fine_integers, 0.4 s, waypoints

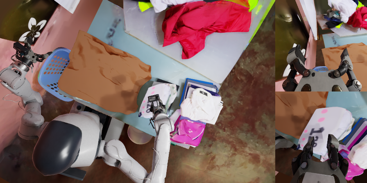R 340 -405 221, 34 22 -91, 56 -83 1, 43. L 454 339 380, 92 -27 -27, -28 -96 -1, 121. Camera 489 -197 1419, -10 -5 -99, 35 -94 2
33992,-40524,22076,-28378,-8662,-6030,4262,45402,33901,37955,23584,-3507,17878,12060

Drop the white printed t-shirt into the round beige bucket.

33645,-40613,21310,-28373,-8651,-5920,4186,45402,33901,37955,23584,-3507,17878,12060
